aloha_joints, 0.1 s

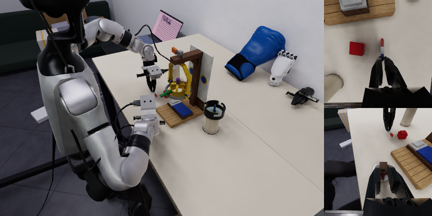R joints -17 -47 37 -30 29 30 21, 220 -9 44, 32 80 -51, 93 -37 1, 16. L joints -95 52 -121 28 -54 -3 -53, 316 148 39, -4 -34 -94, -100 9 2, 6. Camera -11 -546 585, 36 67 -65, 88 -48 -1
[-1.656, 0.903, -2.111, 0.493, -0.940, -0.053, -0.925, 0.08, -0.295, -0.827, 0.645, -0.525, 0.512, 0.527, 0.370, 0.19]

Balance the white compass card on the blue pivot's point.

[-1.656, 0.903, -2.111, 0.493, -0.940, -0.053, -0.925, 0.00, -0.299, -0.835, 0.622, -0.552, 0.542, 0.548, 0.372, 0.00]
